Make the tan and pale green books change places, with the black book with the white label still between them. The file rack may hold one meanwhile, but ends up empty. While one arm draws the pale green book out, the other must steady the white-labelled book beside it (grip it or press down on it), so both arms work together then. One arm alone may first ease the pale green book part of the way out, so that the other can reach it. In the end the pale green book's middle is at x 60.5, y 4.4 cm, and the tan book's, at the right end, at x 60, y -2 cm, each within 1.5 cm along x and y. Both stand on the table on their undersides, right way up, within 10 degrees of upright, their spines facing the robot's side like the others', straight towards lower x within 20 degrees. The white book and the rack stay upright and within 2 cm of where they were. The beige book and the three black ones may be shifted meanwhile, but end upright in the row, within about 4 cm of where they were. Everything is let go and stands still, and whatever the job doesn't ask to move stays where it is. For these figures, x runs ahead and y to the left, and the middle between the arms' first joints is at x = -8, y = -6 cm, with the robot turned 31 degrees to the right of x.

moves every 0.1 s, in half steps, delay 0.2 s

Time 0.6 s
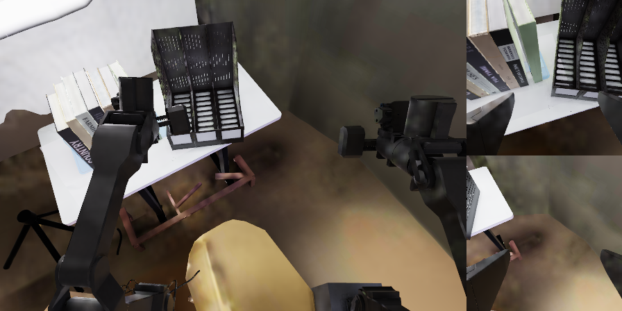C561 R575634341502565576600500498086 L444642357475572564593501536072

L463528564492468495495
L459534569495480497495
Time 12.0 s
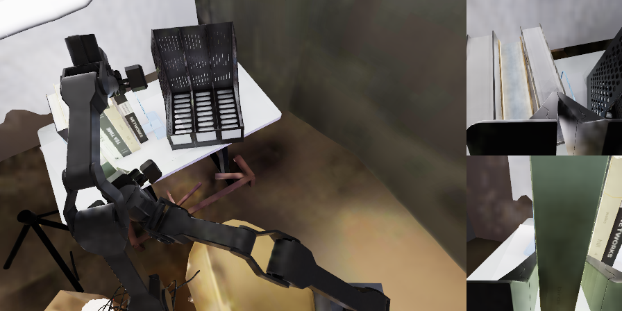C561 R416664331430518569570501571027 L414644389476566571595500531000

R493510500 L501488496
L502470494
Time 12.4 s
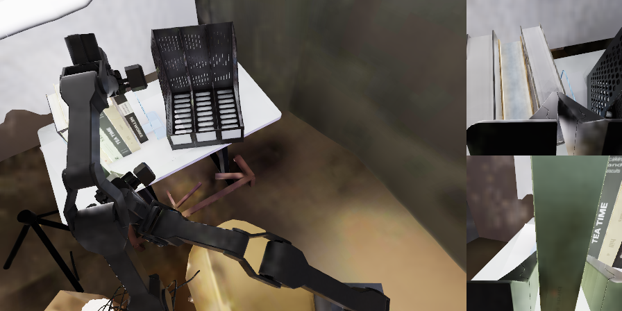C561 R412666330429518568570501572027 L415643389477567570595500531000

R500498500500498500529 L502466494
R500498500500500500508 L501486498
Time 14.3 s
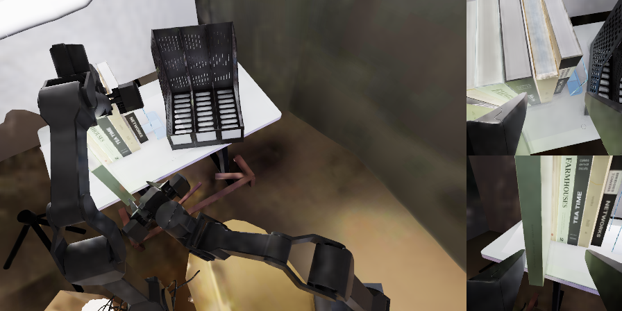C561 R439666320425519563564501577057 L418641365477577560594501535054

R641492526497510498500 L498546503
R641492523497510498500 L499524502
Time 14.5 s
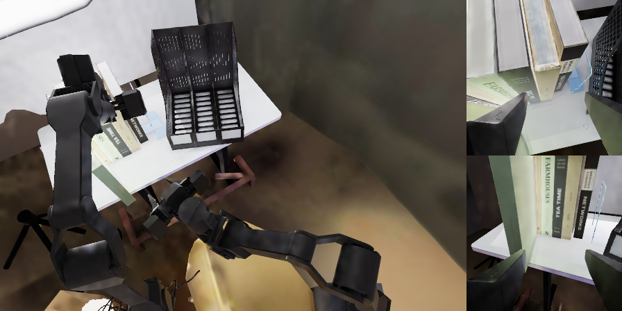C561 R452665322427521565567501575057 L417647365477577559594501535054

R641490526498510496500 L500510500
R629492522498508496500
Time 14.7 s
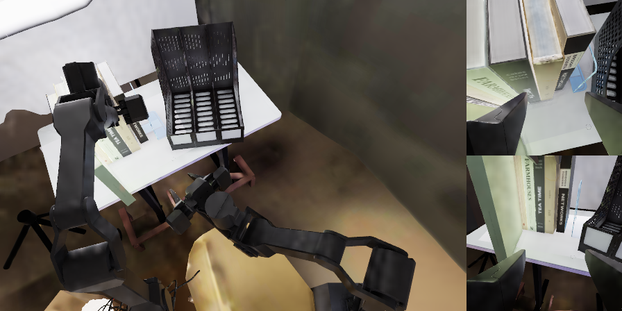C561 R470664325430523568570501571057 L417651365477577559594501535054

R614494520498508496500
R581496512498506499500
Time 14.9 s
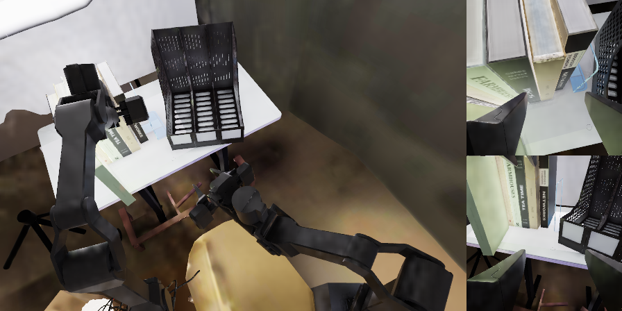C561 R484663328433524570572501569057 L417651365477577559594501535054

R554494509
R522496503
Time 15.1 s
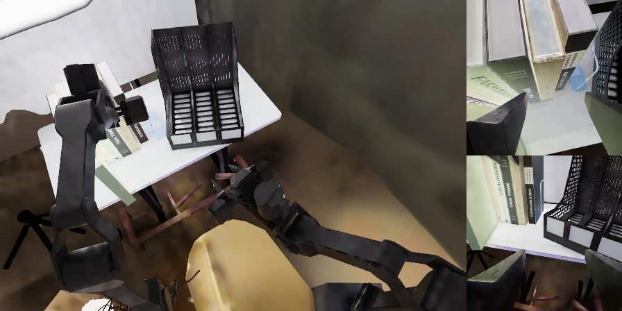C561 R491662329435525571574501567057 L417651365477577559594501535054

R509498501
hold
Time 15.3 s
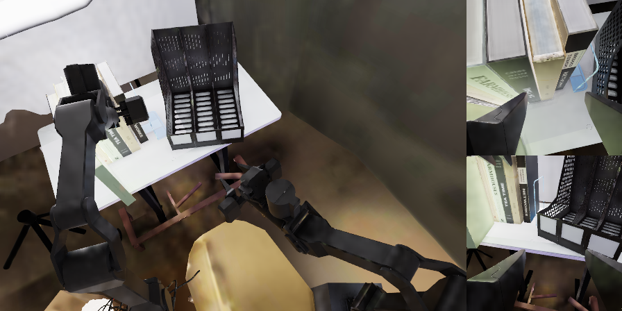C561 R495662330435525572574501567057 L417651365477577559594501535054

hold
hold
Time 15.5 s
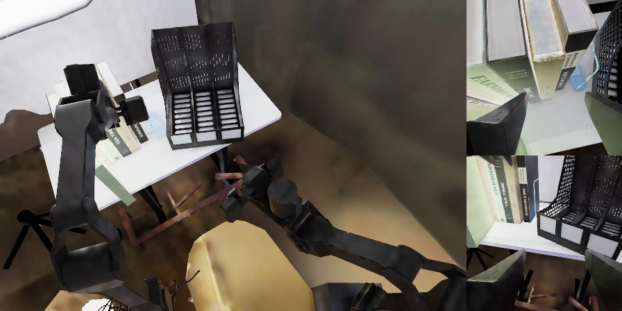C561 R496662330434525571574501567057 L417651365477577559594501535054

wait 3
L492500512
L486500525498502499500
L483498530
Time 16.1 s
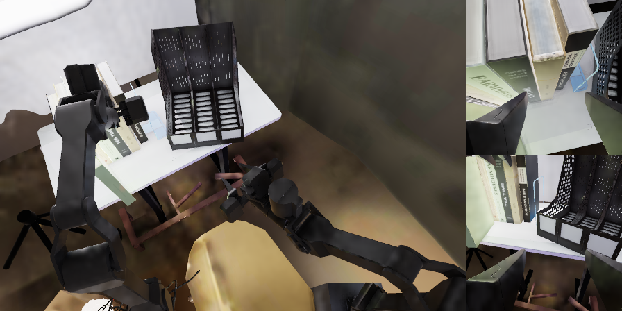C561 R496662330434525571574501567057 L417651365477577559594501535054

L484500528
L485498526
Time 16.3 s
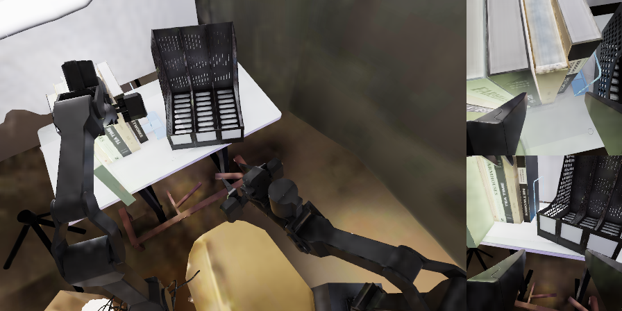C561 R496662330434525571574501567057 L415651368477577559594501535054

L484500528
L485502526
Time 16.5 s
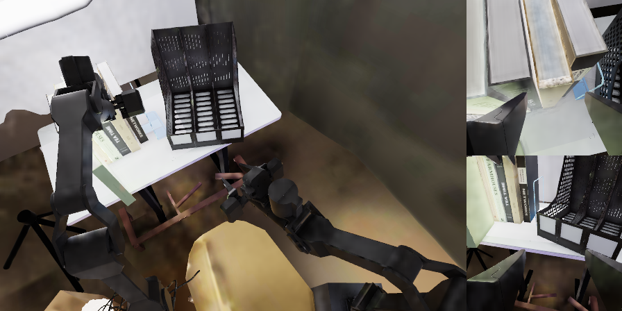C561 R496662330434525571574501567057 L414651370477577559594501535054

L488500526
L492502516499498502500
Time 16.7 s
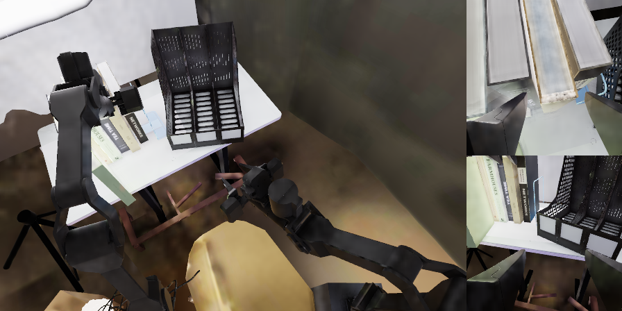C561 R496662330434525571574501567057 L412651374477577559594501535054

L497500505499496502500
L504502498500486500500
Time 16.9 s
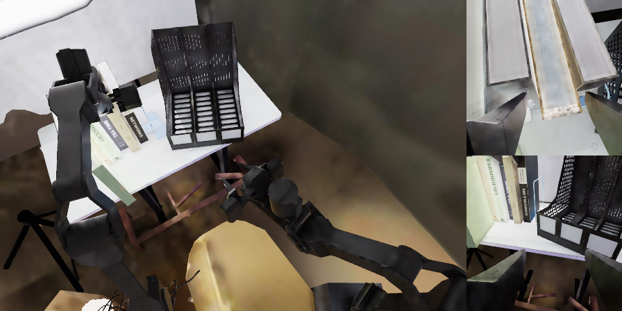C561 R496662330434525571574501567057 L411651375477578559594501535054

L504500493501478498500
L504502493501476498493
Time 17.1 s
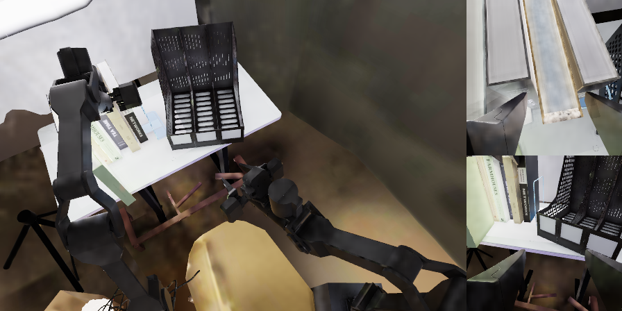C561 R496662330434525571574501567057 L411651376476578558593502536054

L504500498501478498493
L504500498500488500460
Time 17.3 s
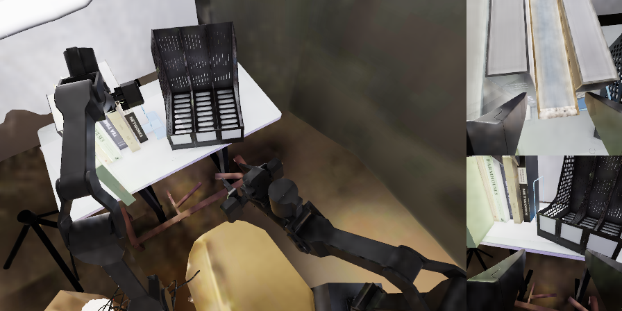C561 R496662330434525571574501567057 L412651375472577556590501544053

L501498498500496500460
L501502498499502502466
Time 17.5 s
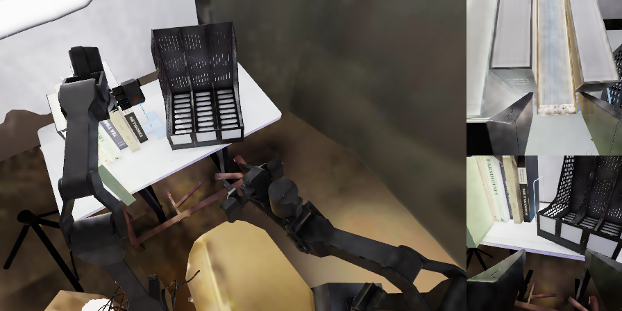C561 R496662330434525571574501567057 L412651375468577555587501550038

L500502500500500500475
L500500500500500500475
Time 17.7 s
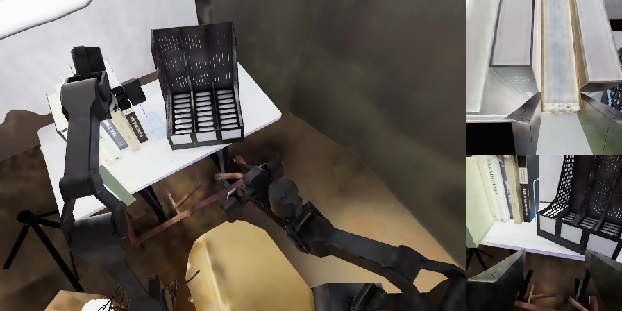C561 R496662330434525571574501567057 L412651374467577554586501551027

L500500500500500500475
hold
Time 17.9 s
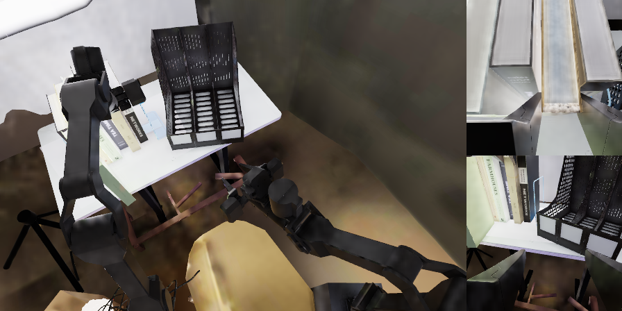C561 R496662330434525571574501567057 L412651374467577554586501550027

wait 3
L510494485
L519486467
L537488440
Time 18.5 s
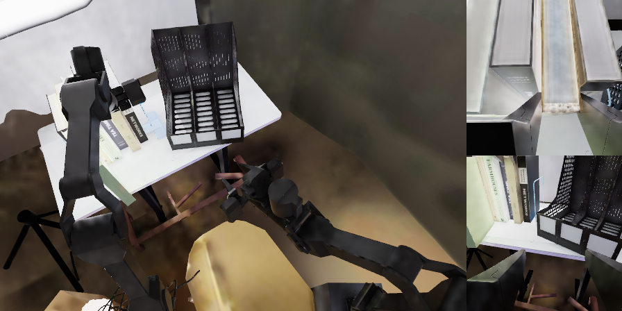C561 R496662330434525571574501567057 L412651374467577554586501550027

L547492421
L555498405
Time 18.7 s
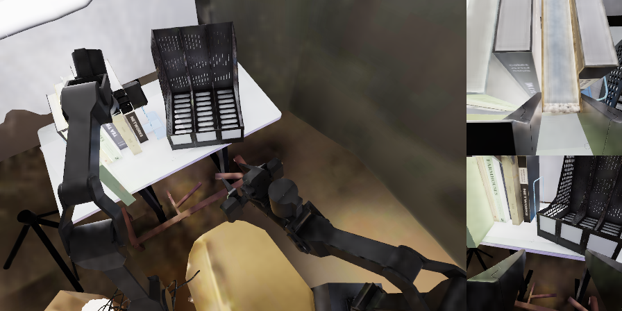C561 R496662330434525571574501567057 L416649368468578554587501550027

L559500395
L555502402
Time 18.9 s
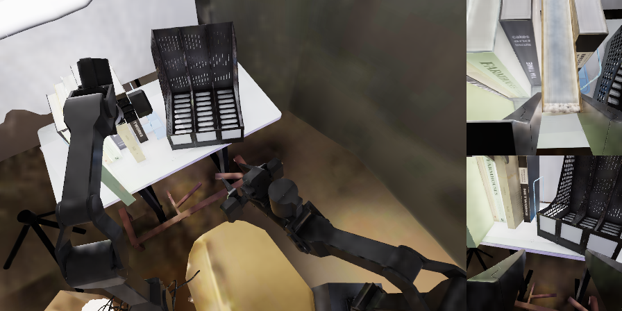C561 R496662330434525571574501567057 L421649359468578554587502550027

L549502415
L541500448498500499490
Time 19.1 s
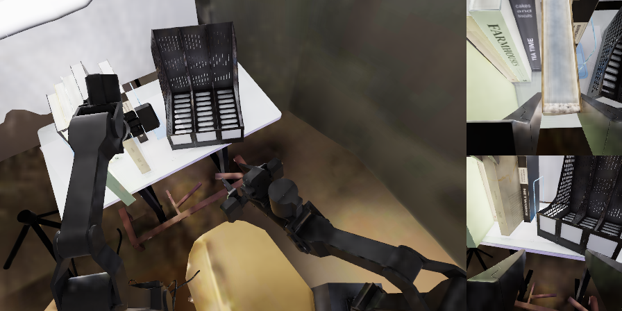C561 R496662330434525571574501567057 L426649351467577554587502550027

L537498476
L549498513500504500490
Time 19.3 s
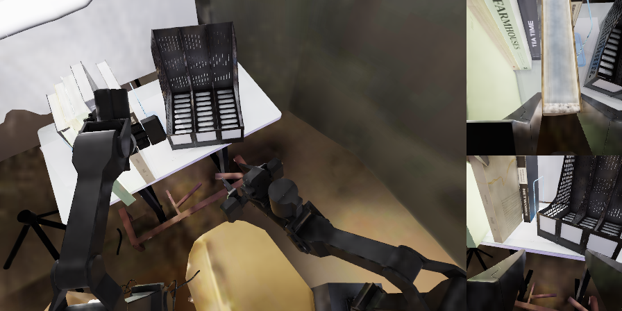C561 R496662330434525571574501567057 L430649343467578554587502550027

L561498535502508501490
L557496540503508499490
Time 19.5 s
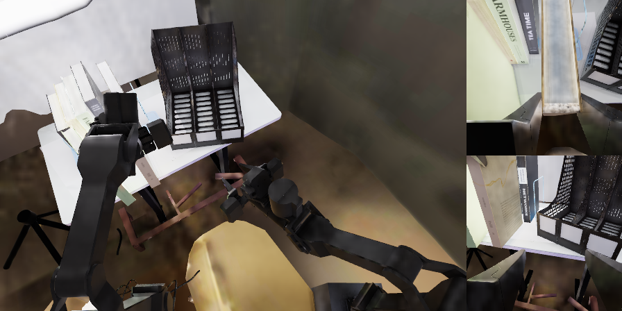C561 R496662330434525571574501567057 L434649342468578554587502549027

L547498533
L524496518
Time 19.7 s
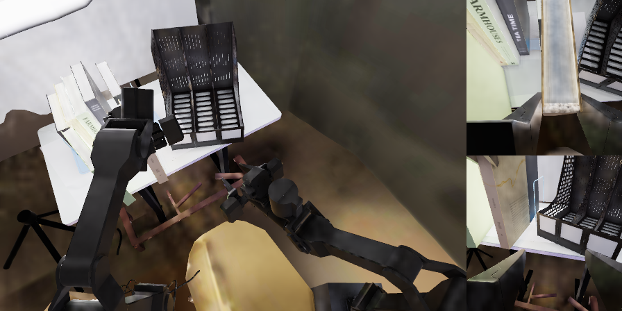C561 R496662330434525571574501567057 L441649345470578555588502547027

L508496505
hold
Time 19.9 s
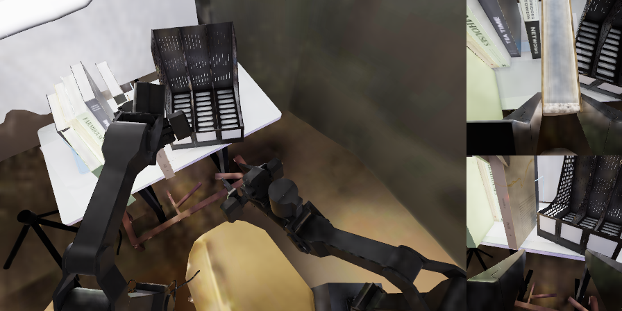C561 R496662330434525571574501567057 L445649348470577556589501546027

hold
hold
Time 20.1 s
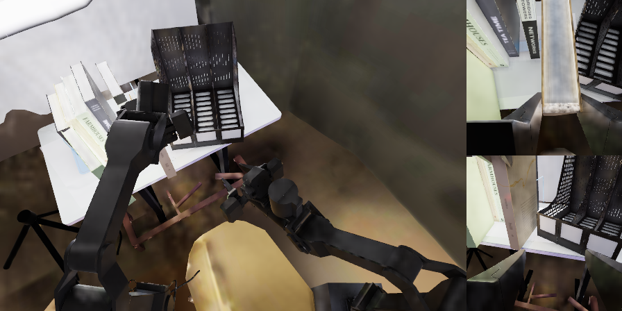C561 R496662330434525571574501567057 L445649349470578556589501546027

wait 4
L492502516
L482502531500496500490
L464502562500492500490
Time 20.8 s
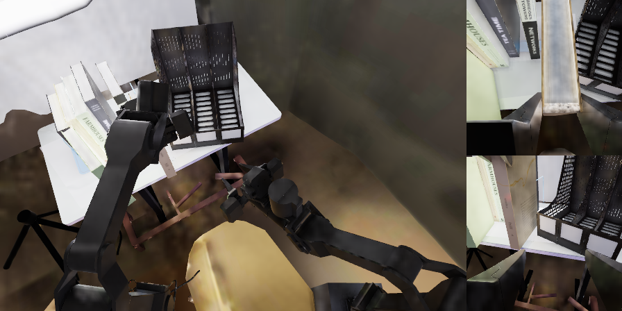C561 R496662330434525571574501567057 L445648349470577556589501546027

L454502585500490500490
L444502597502492501490
